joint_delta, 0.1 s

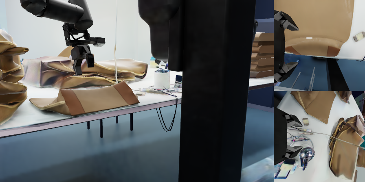R joints 23 -46 -4 -154 -95 67 -59, 253 -173 163, 53 21 -82, 38 -93 0, 75. L joints -62 72 -87 -141 2 73 -81, 224 270 135, -37 -3 -93, -93 -7 37, 107. Camera -819 735 284, 80 -56 -19, -58 -82 0

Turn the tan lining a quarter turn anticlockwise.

R500500500500500500500499 L534466482538498487530500
